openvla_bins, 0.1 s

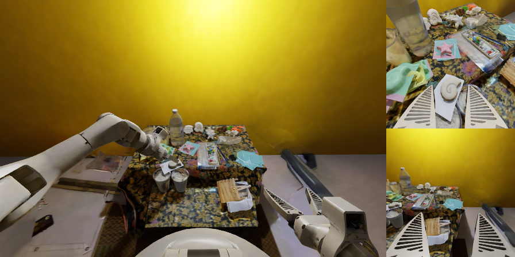R 294 200 489, 2 -21 98, 100 -1 -2, 119. L -119 158 831, 35 42 84, 82 30 -49, 75. Base. Camera 656, -1 -84 -54

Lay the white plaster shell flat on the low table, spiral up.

128 128 128 128 128 128 253 128 130 129 128 128 128 159 128 128 128
